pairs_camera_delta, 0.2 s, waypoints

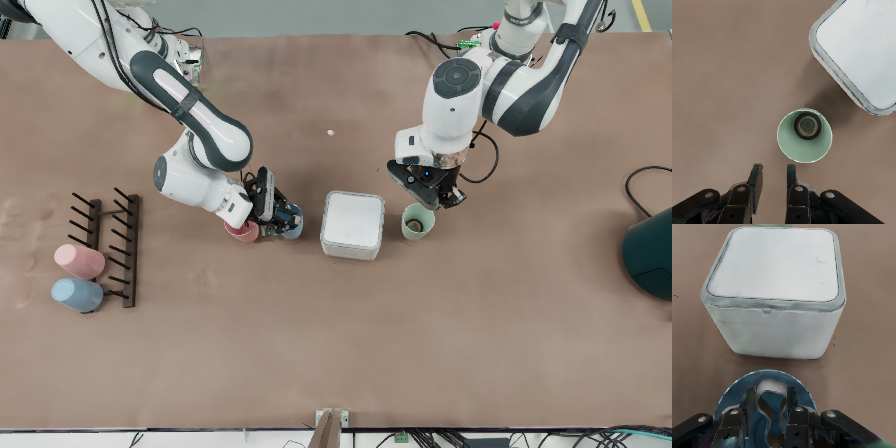R -114 -10 1030, 66 26 70, -1 94 -34, 26. L 219 -52 892, 13 47 87, -64 -63 43, 20. Camera 1054, -2 -35 -94

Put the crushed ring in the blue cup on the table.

R: position x=-2 y=-3 z=-2 rotation rx=-0.2 ry=-0.7 rz=-0.1 grip=-26 | L: position x=-6 y=+0 z=-3 rotation rx=+2.1 ry=-0.8 rz=+0.4 grip=+1
